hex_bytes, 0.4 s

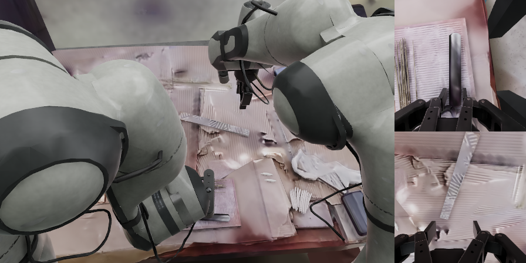R 155 674 741, -1 100 8, -6 -8 100, 70. L -18 807 374, 20 98 6, -6 7 -100, 32. Camera 838, 0 75 66, 100 0 0

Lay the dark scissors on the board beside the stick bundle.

8008008008008008003628077F17AD800800800811
